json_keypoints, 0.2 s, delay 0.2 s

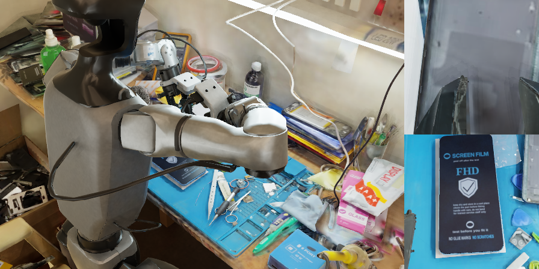R 186 -57 145, 4 76 -65, 100 -7 -2, 79. L 295 114 35, -4 -47 -88, -100 6 1, 26. Camera -356 -607 752, 55 55 -63, 71 -70 0
{"right": {"points": [181.0, -148.0, 222.5, 136.9, -53.2, 145.5, 235.5, -60.1, 144.0]}, "left": {"points": [299.5, 171.1, 140.5, 271.6, 115.6, 35.3, 317.7, 112.8, 34.7]}}

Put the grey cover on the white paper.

{"right": {"points": [180.7, -147.9, 222.5, 136.2, -53.1, 145.5, 235.8, -60.0, 144.2]}, "left": {"points": [273.7, 173.2, 134.8, 238.4, 119.7, 30.5, 285.7, 110.8, 30.2]}}
